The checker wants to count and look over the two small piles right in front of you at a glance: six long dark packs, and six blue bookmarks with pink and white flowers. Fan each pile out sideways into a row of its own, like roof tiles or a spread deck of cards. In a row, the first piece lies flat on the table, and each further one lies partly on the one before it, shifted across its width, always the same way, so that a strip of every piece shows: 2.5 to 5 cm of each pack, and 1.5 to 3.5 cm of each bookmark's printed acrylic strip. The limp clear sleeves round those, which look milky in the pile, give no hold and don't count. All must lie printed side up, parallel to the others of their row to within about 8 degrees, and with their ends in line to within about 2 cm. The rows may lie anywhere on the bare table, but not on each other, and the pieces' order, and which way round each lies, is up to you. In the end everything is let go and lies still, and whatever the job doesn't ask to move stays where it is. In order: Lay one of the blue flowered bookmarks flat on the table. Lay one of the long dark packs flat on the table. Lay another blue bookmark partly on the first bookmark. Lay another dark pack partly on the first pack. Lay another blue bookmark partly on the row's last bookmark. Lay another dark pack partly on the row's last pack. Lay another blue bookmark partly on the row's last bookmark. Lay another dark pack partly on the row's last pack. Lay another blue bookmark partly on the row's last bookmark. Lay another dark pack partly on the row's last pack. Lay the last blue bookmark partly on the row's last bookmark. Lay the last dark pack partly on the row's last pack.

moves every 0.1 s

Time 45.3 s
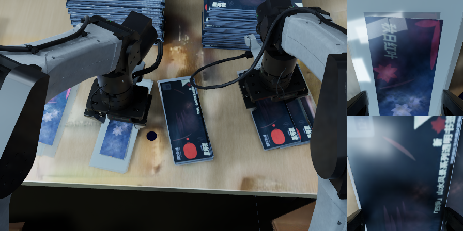C562 R559675355515599496597486520074 L486674337503600499599497486068

R499499500500500500515 L500499501501500500474
R499499500500500500510 L500499501501500500487
L500499501500500500495
L499499500500500500495
L500499501500500500495
L500499501500500500505
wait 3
R500490500 L500492501
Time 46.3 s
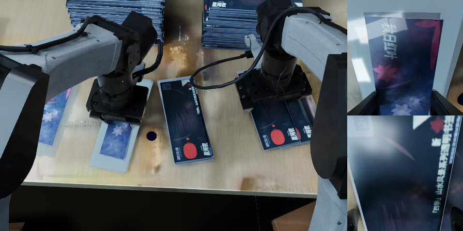C562 R559675355515599496597486520088 L486674337503600499599497486047

R500481500 L500484500
R490468499500500501500 L492474502
R479457500502500502500 L485465504501500501500
R467464496502501503500 L476468506502499502500
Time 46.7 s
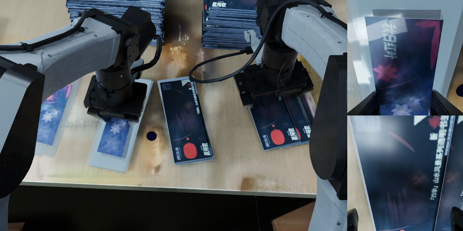C562 R557670354516599494597486521088 L484670337502600498599498487047

R456473492502501505500 L468473507503499503500
R451483490501501506500 L463480507502500504500
R463488493501502505500 L471486505502501504500
R464489494502503506507 L470489505502502504500
